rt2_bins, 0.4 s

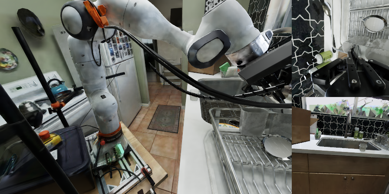R 519 443 197, 47 41 -78, -59 -51 -62, 8. Camera 572 -78 410, -77 46 -44, 56 82 -13

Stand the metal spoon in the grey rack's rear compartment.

0 128 128 129 128 128 128 255
